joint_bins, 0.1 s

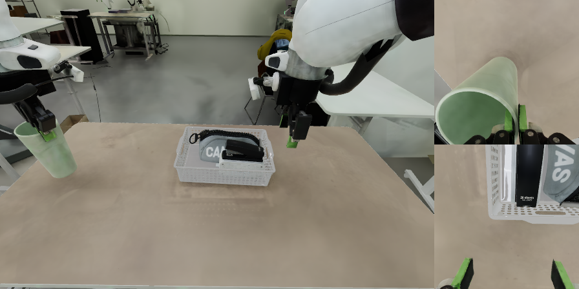R joints 38 -8 -11 -125 -3 118 -56, 455 -180 170, 0 1 -100, 100 -6 0, 82. L joints -8 -26 7 -141 8 118 28, 423 416 188, 5 7 -100, -52 -85 -9, 5. Camera 26 8 485, 78 -1 -63, 0 -100 2

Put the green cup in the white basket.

127 125 127 125 127 128 127 254 126 129 124 132 126 124 123 0
